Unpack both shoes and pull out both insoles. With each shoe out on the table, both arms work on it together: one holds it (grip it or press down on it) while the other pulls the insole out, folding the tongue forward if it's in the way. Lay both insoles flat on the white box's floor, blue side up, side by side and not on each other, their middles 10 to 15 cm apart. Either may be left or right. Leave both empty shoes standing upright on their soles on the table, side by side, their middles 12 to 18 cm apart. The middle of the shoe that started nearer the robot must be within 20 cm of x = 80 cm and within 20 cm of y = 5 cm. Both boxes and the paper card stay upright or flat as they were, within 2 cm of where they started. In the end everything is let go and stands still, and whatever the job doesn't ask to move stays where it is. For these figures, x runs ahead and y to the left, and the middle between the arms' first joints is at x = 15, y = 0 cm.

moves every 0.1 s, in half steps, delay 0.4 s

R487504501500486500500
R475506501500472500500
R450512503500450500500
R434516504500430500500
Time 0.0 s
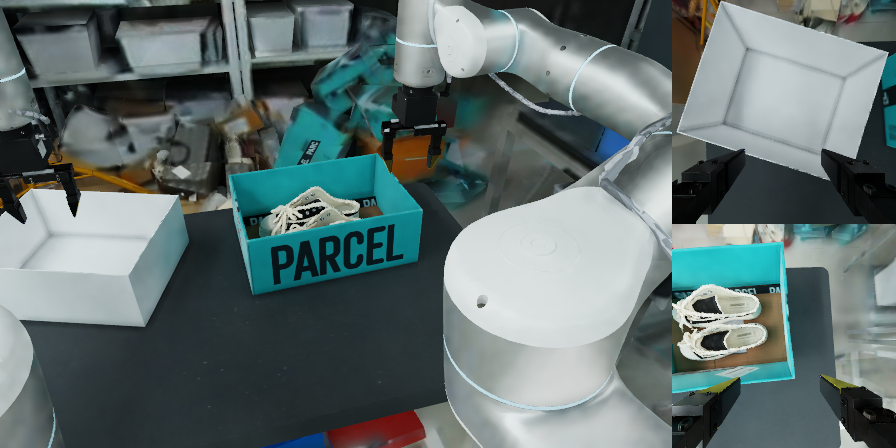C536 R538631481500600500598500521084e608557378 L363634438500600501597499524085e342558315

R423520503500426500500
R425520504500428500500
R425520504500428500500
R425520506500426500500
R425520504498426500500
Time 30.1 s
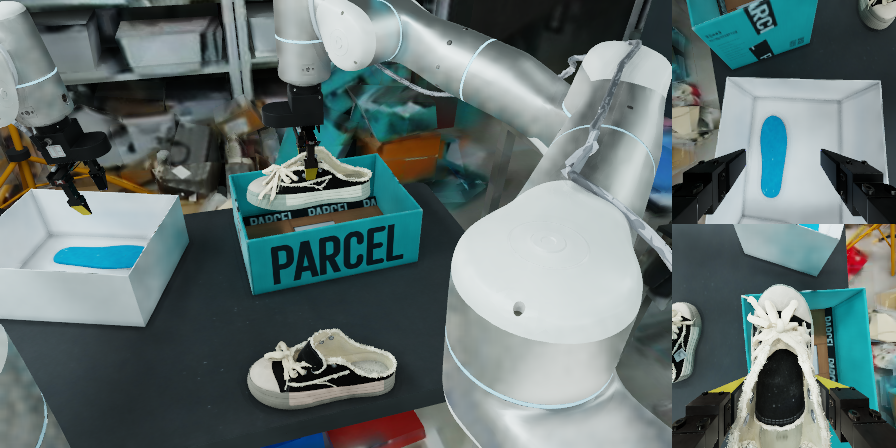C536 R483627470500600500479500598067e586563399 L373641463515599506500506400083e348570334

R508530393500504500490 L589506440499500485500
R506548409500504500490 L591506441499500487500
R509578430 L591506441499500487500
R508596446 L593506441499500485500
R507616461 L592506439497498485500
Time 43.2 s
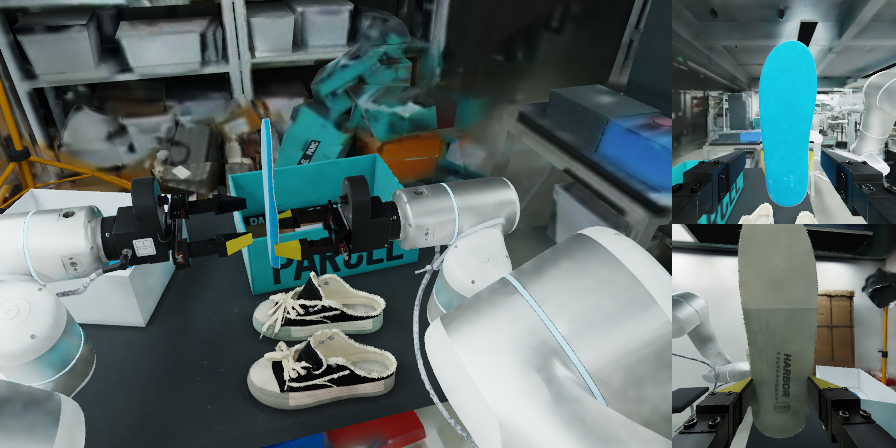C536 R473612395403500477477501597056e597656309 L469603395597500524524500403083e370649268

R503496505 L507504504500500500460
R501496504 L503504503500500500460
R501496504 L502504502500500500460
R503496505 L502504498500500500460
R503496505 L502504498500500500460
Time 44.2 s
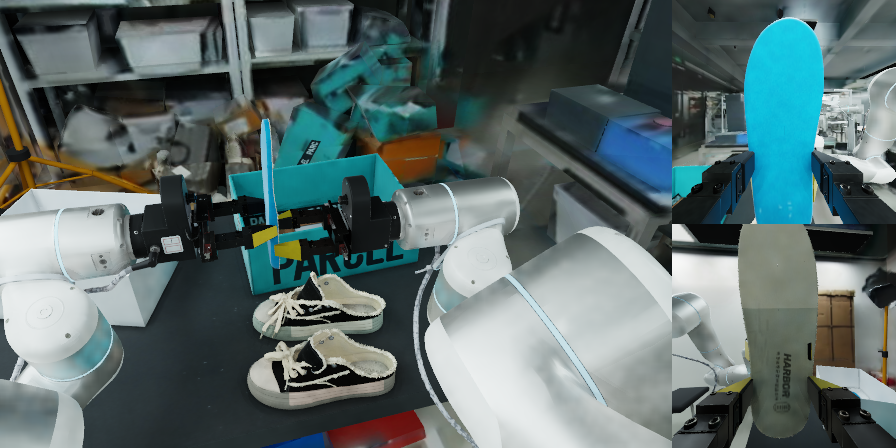C536 R473612395403500477477501597056e597656309 L477603396597499523523500403059e372652274

R501496504
R501496504
R501496504
R502496502 L500504498
R502496502 L500504498
R501496504502500500529 L500504500
R501496504502500500529 L500504500
R502498502500500500524
R500502500500500500505
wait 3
R514502503 L473500494
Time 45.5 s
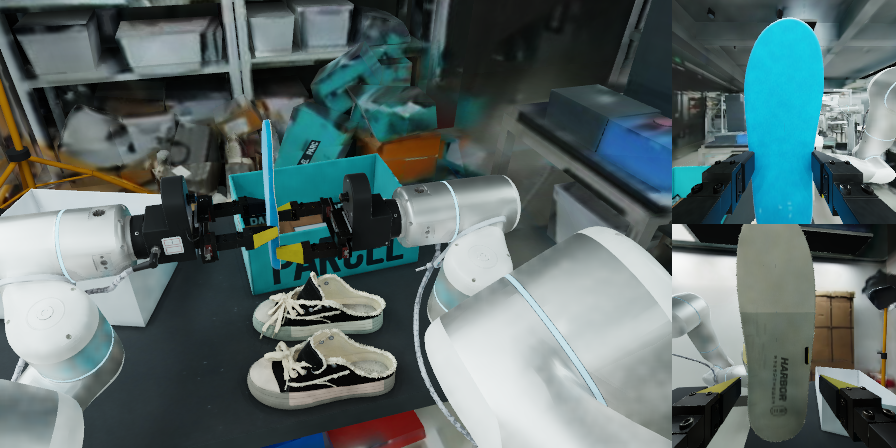C536 R473611396403500477477500597083e597656310 L477603395597499523523500403059e372652273

R527502506 L443500487
R554504514 L406510506497500512490
R574504519 L388520522497502524490
R582506527 L376526548498502536490
R580506526 L378530561499502541490
R559504519 L379530565499504543490
R540504515 L379530565497504540490
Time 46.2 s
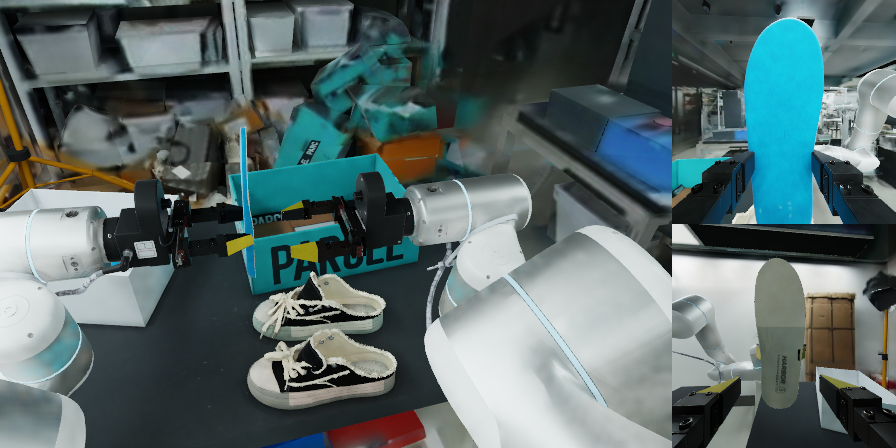C536 R480610397403499476476499597084e600654308 L465605394598505520520500402059e367645269

R517504506 L380530567497504540490
R505504503 L381530565497504540490
L381530565497504542490
L383530566497504540490
L385530564497504540490
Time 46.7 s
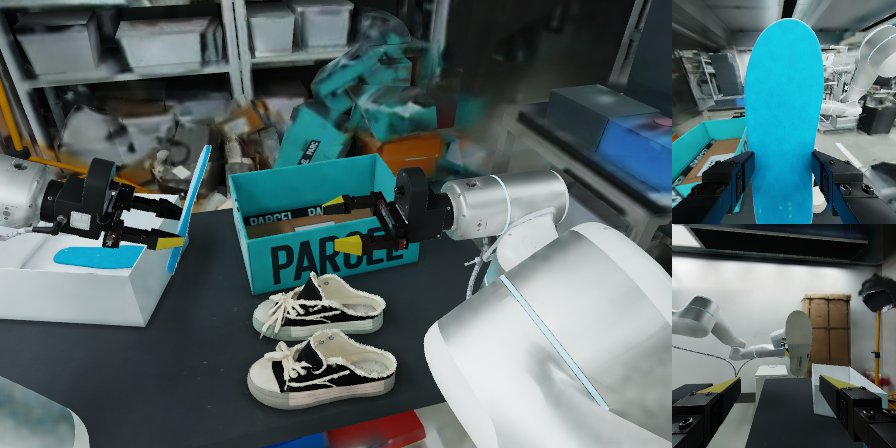C536 R494611401403500477477500597084e604649305 L437615405591540513513503401059e348621278

L386530562495504540490
L386528562495504540490
L385530564495504540490
L388530561495504540490
L390530561495504540490
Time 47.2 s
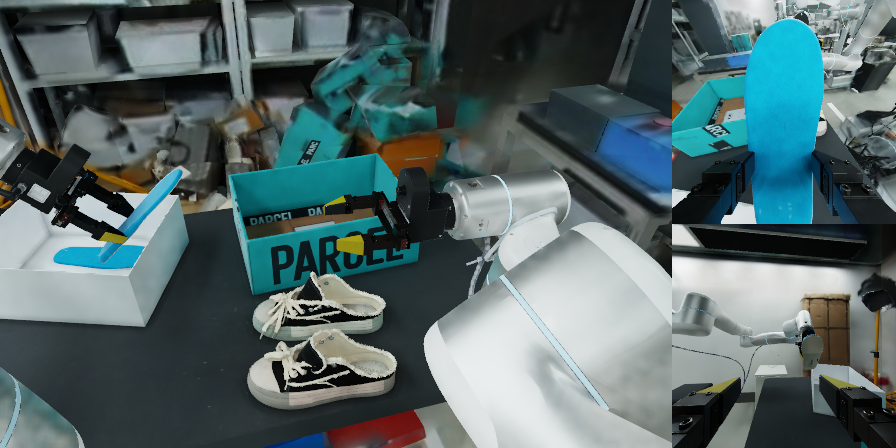C536 R495611401403500477477500597084e605649305 L408625418570571506506503400059e339596292

L390532559495506540490
L391532557495506540490
L391534556495504540490
L393536556495506540490
L407548551494506536490
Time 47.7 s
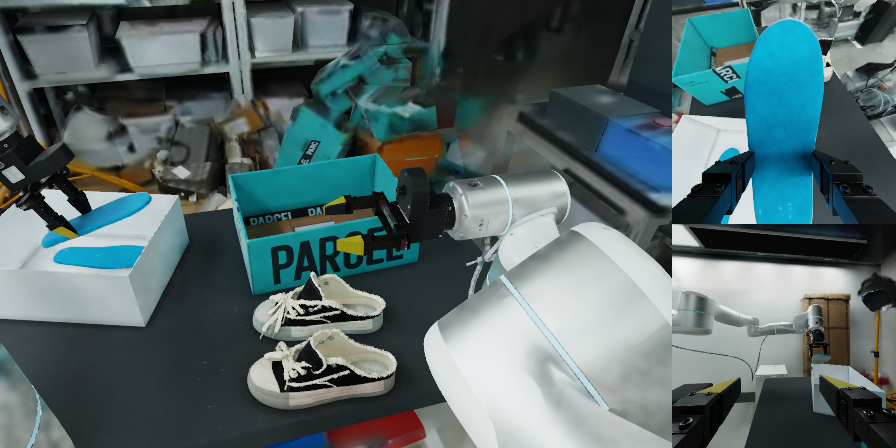C536 R495611401403500477477500597084e605649305 L378634432539592500499500400059e339575308

L422558544495504530490
L455590525496502518490
L481612510499500506490
L497632497
L501634494
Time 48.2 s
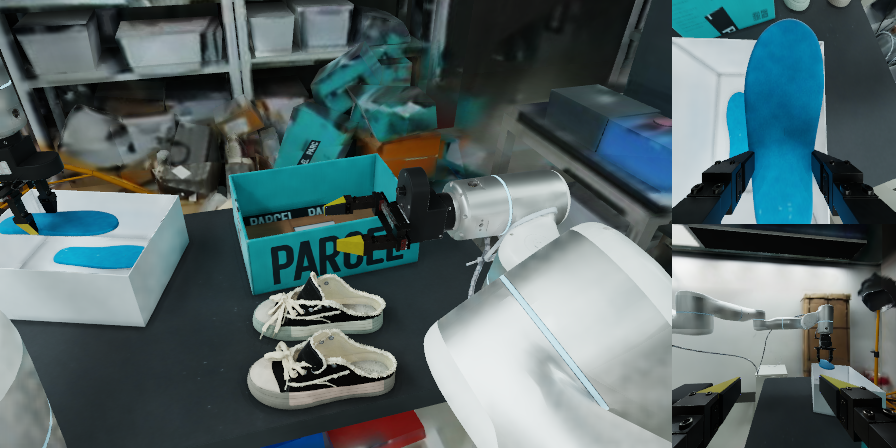C536 R495611401403500477477500597084e605649305 L351644445505600495494495400059e344565323

L503624495
L505612495
L503580497
L503552497
L502528502
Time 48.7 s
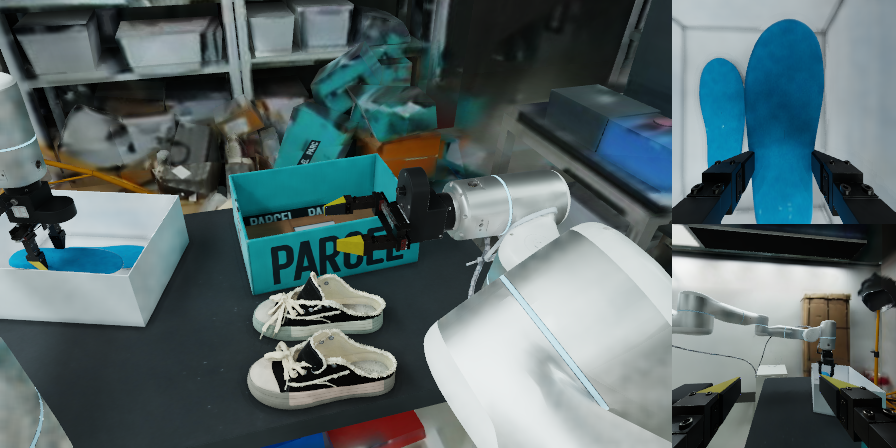C536 R495611401403500477477500597084e605649305 L347671448500600495494495400059e345576328

L503518503
L503508503500500500515
L503504503500500500515
L503502503500500500512
hold
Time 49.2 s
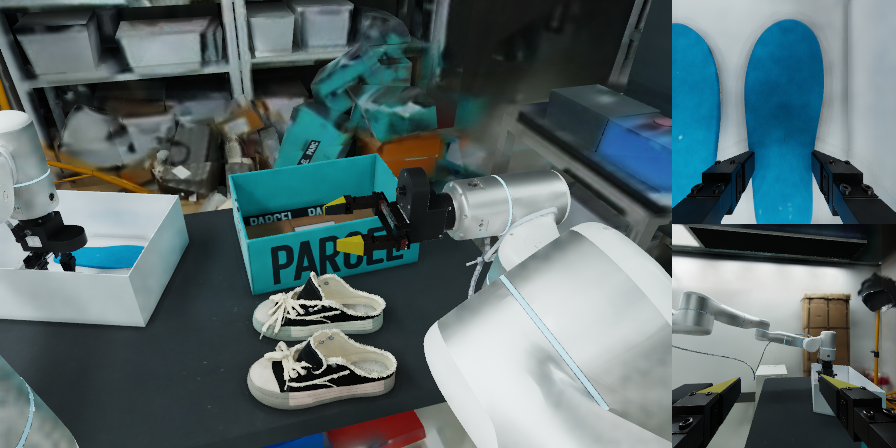C536 R495611401403500477477500597084e605649305 L347687447500600494494494400059e345584329

hold
hold
hold
L502482502
L500464500
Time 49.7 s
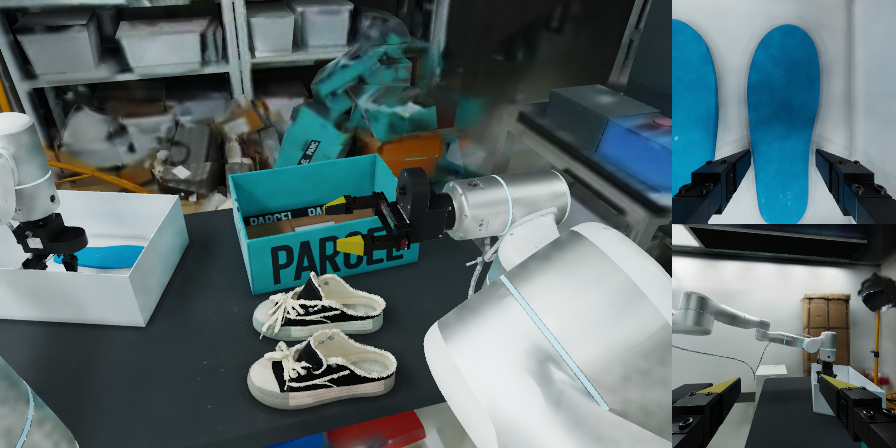C536 R495611401403500477477500597084e605649305 L347687447500600494494494400072e346584330

L502422502
L502394502
L502376509
L505374507
L505374507
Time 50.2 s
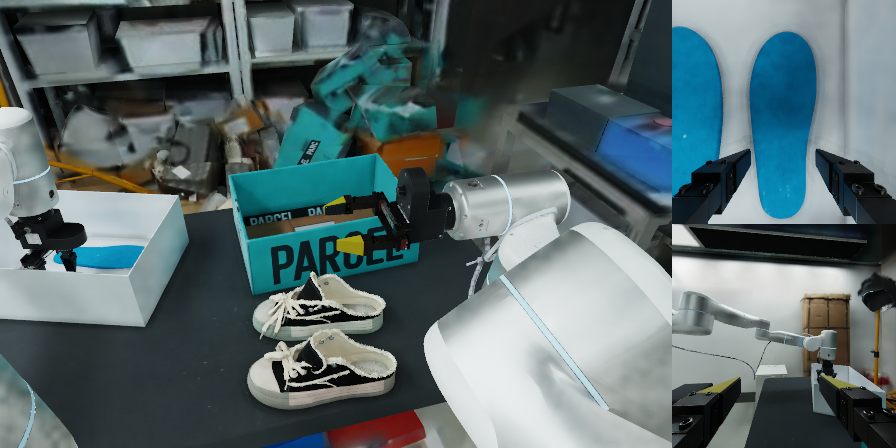C536 R495611401403500477477500597084e605649305 L347683447500600493494493400072e345581330

L503374507
L503380507
L503386507
L501416504
L501444504
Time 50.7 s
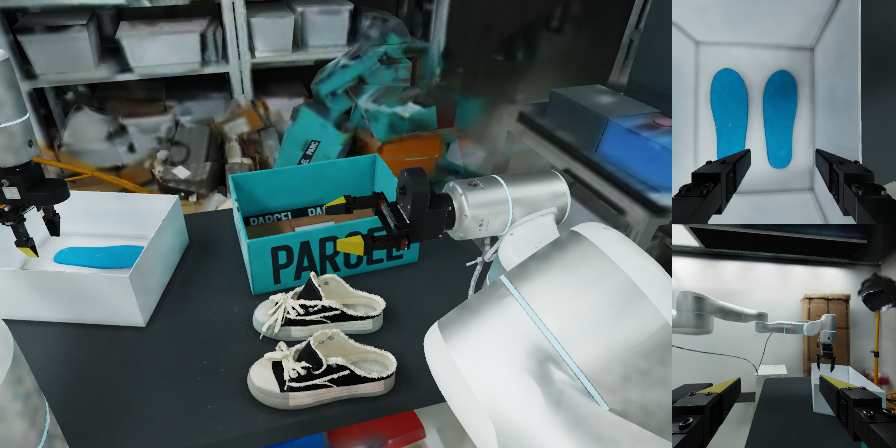C536 R495611401403500477477500597084e605649305 L347655447500600493494493400072e345567327

L502476500
L502490502
L500496500
hold
hold
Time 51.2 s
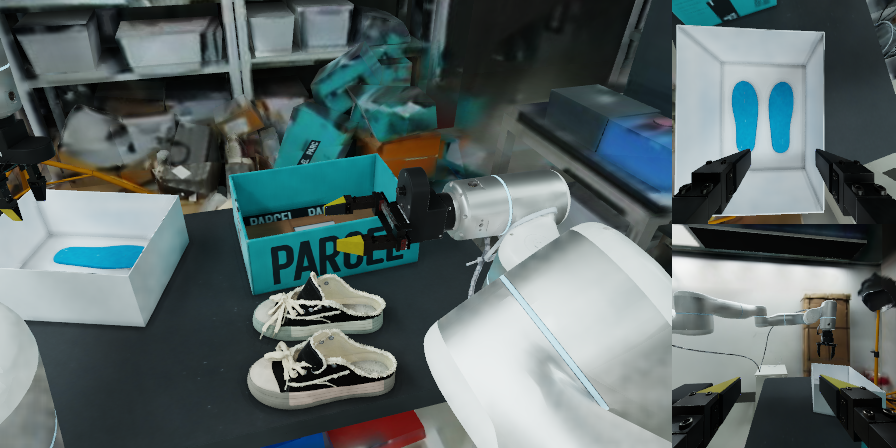C536 R495611401403500477477500597084e605649305 L347635447500600494494494400072e346557326

hold
hold
hold
hold
hold
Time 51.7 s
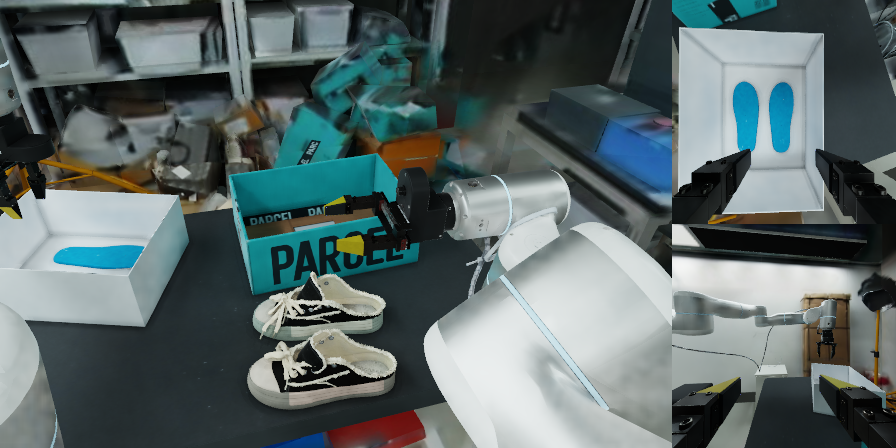C536 R495611401403500477477500597084e605649305 L347634447500600494494494400072e346557326

hold
hold
hold
hold
hold
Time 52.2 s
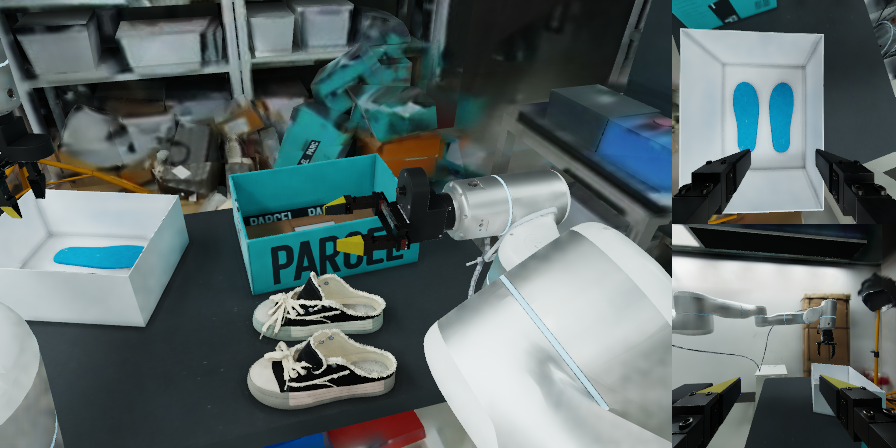C536 R495611401403500477477500597084e605649305 L347634447500600494494494400072e346557326

hold
hold
hold
hold
hold
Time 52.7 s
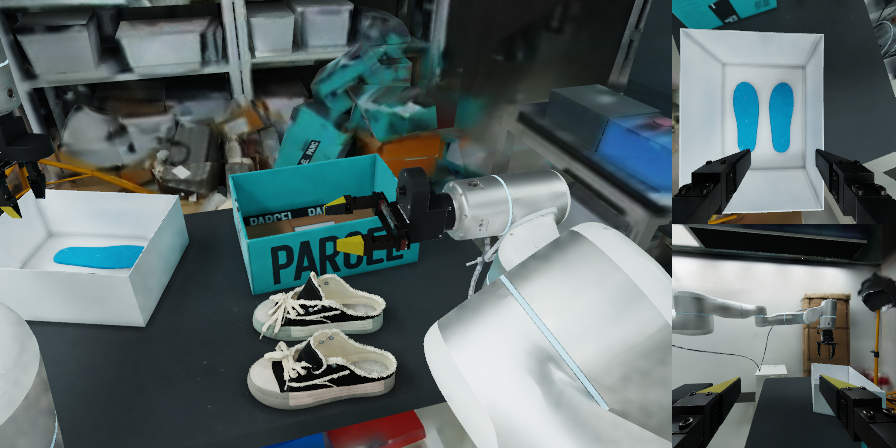C536 R495611401403500477477500597084e605649305 L347634447500600494494494400072e346557326

done
